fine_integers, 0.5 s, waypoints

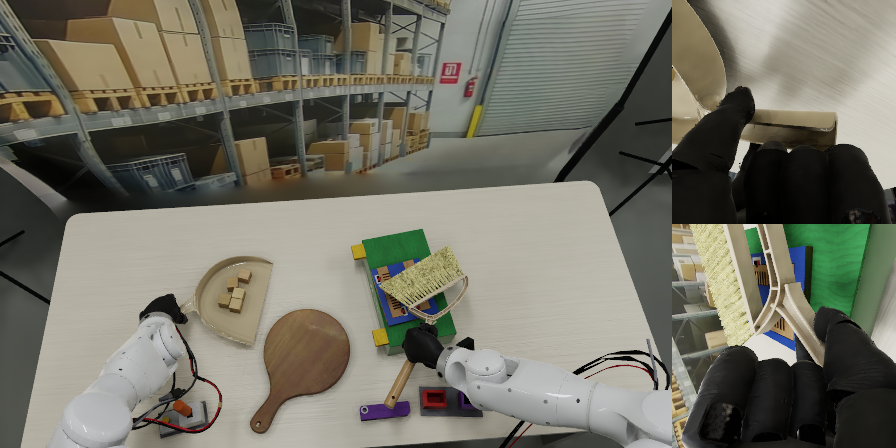R 430 -165 136, 31 -15 -94, -53 -85 -4, 13, tips 19 -125 199, 18 -149 192, -3 -123 128, 10 -123 116, 29 -121 107. L 549 431 68, 29 -48 -83, 60 77 -23, 18, tips 5 132 217, -3 157 202, -14 122 126, 0 125 114, 14 123 106. Camera 61 51 1369, 49 -2 -87, -7 -100 -1
43019,-16454,13613,29157,-8546,5334,1276,1877,-12493,19896,1762,-14875,19207,-328,-12299,12779,985,-12314,11628,2930,-12088,10719,54904,43109,6847,7750,25294,-5335,1798,480,13227,21662,-253,15711,20196,-1393,12241,12573,-30,12500,11425,1416,12323,10559

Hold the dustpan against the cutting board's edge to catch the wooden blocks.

43958,-24381,12298,28611,-10497,5382,0,1876,-12493,19896,1748,-14921,19237,-328,-12299,12779,984,-12314,11628,2930,-12088,10719,56819,42345,6767,6057,25474,-5021,0,447,13214,21675,-263,15732,20206,-1393,12241,12572,-30,12500,11425,1416,12323,10559
